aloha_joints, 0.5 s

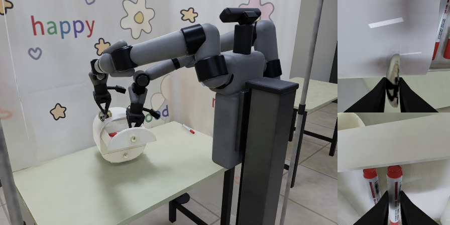R joints -74 -19 -89 -53 -99 -55 3, 396 192 185, 7 19 -98, -92 38 0, 14. L joints -66 45 -62 -71 -6 -3 -76, 531 253 257, -1 -8 -100, -95 30 -1, 16. Camera -587 808 694, 72 -61 -34, -64 -76 0
[-1.159, 0.777, -1.074, -1.236, -0.105, -0.055, -1.329, 0.18, -1.295, -0.337, -1.553, -0.925, -1.723, -0.965, 0.058, 0.15]

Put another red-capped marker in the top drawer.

[-1.158, 0.773, -1.074, -1.232, -0.101, -0.057, -1.341, 0.04, -1.274, -0.343, -1.552, -0.915, -1.746, -0.957, 0.068, 0.32]
